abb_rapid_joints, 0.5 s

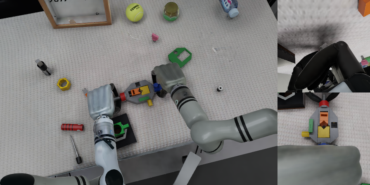R joints 55 -110 22 -90 -17 75 -62, 408 -64 13, -3 49 -87, 100 7 0, 27, tips -16 96 110, -32 120 134, -29 87 77, -41 86 60, -60 81 54. L joints -45 -120 -12 -80 37 81 39, 400 75 12, 19 -68 -71, 98 8 20, 12, tips 14 97 105, 40 109 135, 36 84 80, 49 85 63, 64 81 53. Camera 154 62 770, 31 -8 -95, -22 -98 0
T_ROB_R: MoveAbsJ [54.5,-110.1,22.3,-89.9,-17.0,74.7,-62.5], vmax, fine, tool0;
T_ROB_R: g_MoveTo 27.3;
T_ROB_R: Set_thumb [-16.4,96.2,110.4];
T_ROB_R: Set_index [-32.4,120.0,133.8];
T_ROB_R: Set_middle [-28.6,87.0,77.5];
T_ROB_R: Set_ring [-40.9,86.0,60.1];
T_ROB_R: Set_little [-59.8,80.6,54.3];
T_ROB_L: MoveAbsJ [-45.5,-119.5,-11.7,-80.5,37.3,81.5,38.5], vmax, fine, tool0;
T_ROB_L: g_MoveTo 12.0;
T_ROB_L: Set_thumb [14.3,96.9,105.4];
T_ROB_L: Set_index [40.2,108.7,134.7];
T_ROB_L: Set_middle [35.5,84.2,80.4];
T_ROB_L: Set_ring [48.6,85.4,63.4];
T_ROB_L: Set_little [64.1,81.1,53.1];

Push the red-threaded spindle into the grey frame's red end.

T_ROB_R: g_MoveTo 0.0;
T_ROB_R: Set_thumb [-16.4,96.2,110.5];
T_ROB_L: MoveAbsJ [-45.7,-119.5,-11.5,-80.5,37.3,81.6,38.5], vmax, fine, tool0;
T_ROB_L: g_MoveTo 16.9;
T_ROB_L: Set_thumb [14.3,96.9,105.6];
